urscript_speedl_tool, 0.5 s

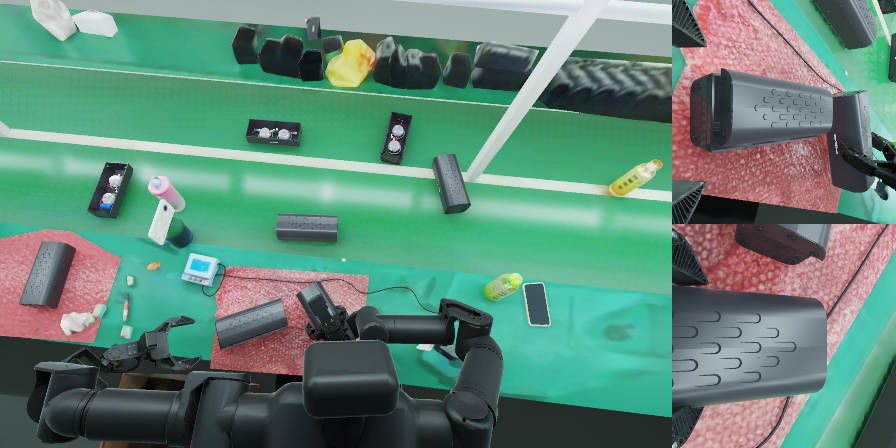R -42 1213 191, -25 88 40, 85 0 53, 93. L -418 1172 117, 77 58 26, 33 0 -95, 108. Camera 1280, 0 92 40, 100 0 0

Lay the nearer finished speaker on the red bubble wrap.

speedl(in_tool([-0.013, -0.005, 0.022, 0.00, 0.00, 0.00]), a=5) # right
rq_move(83) # right
speedl(in_tool([0.000, 0.000, 0.000, 0.00, 0.00, 0.00]), a=5) # left
rq_move(1) # left
